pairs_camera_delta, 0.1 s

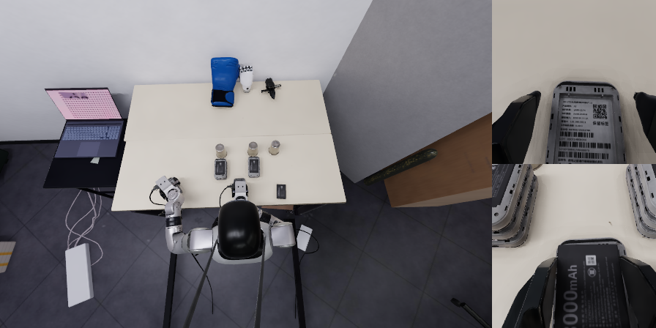R -35 103 1005, -10 -59 80, 99 -4 9, 48. L -401 99 998, -54 -36 76, 75 -62 23, 73. Camera 1006, 0 -35 -94

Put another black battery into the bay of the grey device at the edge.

R: position x=+5 y=+4 z=+0 rotation rx=+0.4 ry=-0.5 rz=+0.2 grip=-11 | L: position x=+0 y=+0 z=+0 rotation rx=+0.0 ry=-0.1 rz=+0.0 grip=-1
